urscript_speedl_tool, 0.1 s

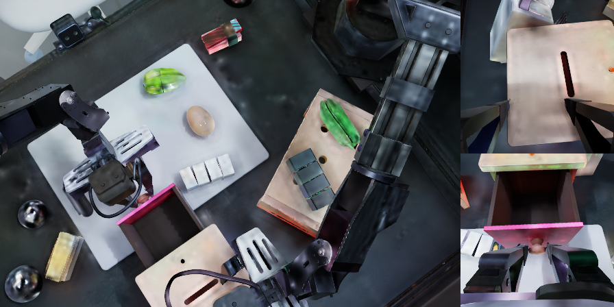R -143 727 62, 37 76 -54, -84 2 -55, 24. L 15 671 -94, -52 79 -33, -50 4 87, 57. Camera 794, 1 98 18, 100 -1 0

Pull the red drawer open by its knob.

speedl(in_tool([-0.014, 0.004, -0.007, 0.00, 0.00, 0.00]), a=5) # right
rq_move(219) # right
speedl(in_tool([0.000, 0.000, 0.000, 0.05, 0.02, 0.01]), a=5) # left
rq_move(22) # left
